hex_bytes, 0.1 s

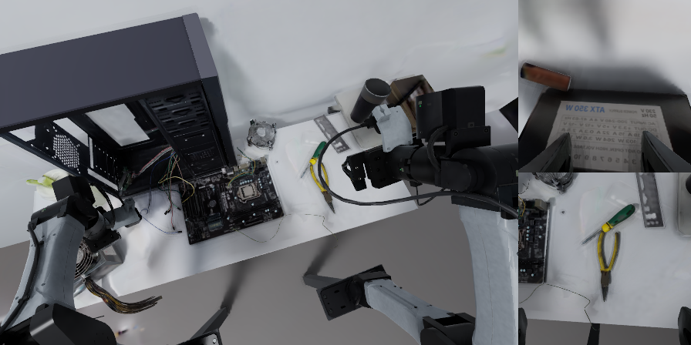R 225 452 208, -17 88 45, 94 0 34, 98. L -431 692 85, -30 95 -7, 59 12 -79, 45. Camera 771, 0 93 37, 100 0 0

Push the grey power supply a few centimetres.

8008008008008008000007BD8038168008008008BF
